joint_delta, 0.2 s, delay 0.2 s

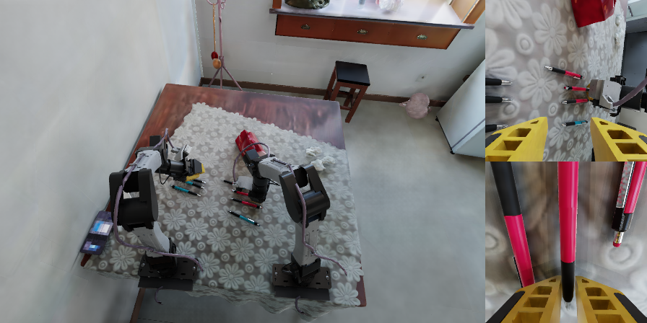R joints 28 110 68 -48 1 -48, 293 -74 17, -1 0 -100, 97 -25 -1, 10. L joints 11 96 60 -45 53 0, 330 163 123, 25 -75 -61, 1 -62 78, 36. Camera -190 -15 968, 57 1 -82, 6 -100 3

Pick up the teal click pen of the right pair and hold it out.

R500500500500500500512 L500500500500500500499
